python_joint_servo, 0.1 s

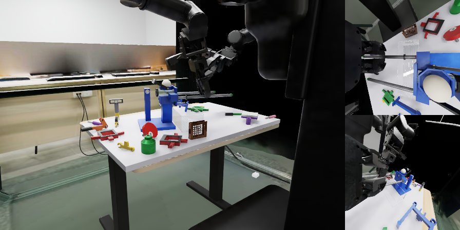R joints 82 -132 -62 -83 -114 42 53, 408 -65 224, -21 93 -31, 41 -21 -89, 35. L joints -102 35 -107 -129 -126 -57 32, 301 22 140, -12 -24 -96, 93 -37 -2, 12. Camera -407 690 313, 79 -55 -26, -57 -82 0
right.servo_j([1.427, -2.310, -1.084, -1.454, -1.986, 0.736, 0.929])
right.gripper.move(0.035)
left.servo_j([-1.775, 0.607, -1.873, -2.251, -2.198, -0.996, 0.564])
left.gripper.move(0.012)

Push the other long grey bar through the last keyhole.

right.gripper.move(0.036)
left.servo_j([-1.776, 0.616, -1.878, -2.259, -2.204, -0.996, 0.560])
left.gripper.move(0.000)
